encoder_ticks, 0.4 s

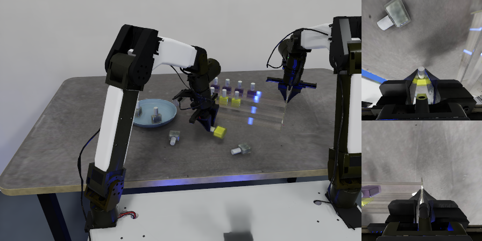R joints 1 111 91 -58 5 27, 417 -314 79, 17 -8 -98, -46 -89 0, 4. L joints -43 114 90 -56 10 -94, 285 -3 65, -3 -24 -97, 78 -61 13, 16. Camera -478 156 581, 84 -7 -53, -9 -100 -1
2054,3314,3086,1390,2100,2356,4,1563,3342,3068,1407,2162,974,16

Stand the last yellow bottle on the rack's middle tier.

2054,3314,3086,1390,2100,2356,0,1555,3340,3092,1412,2147,1015,1
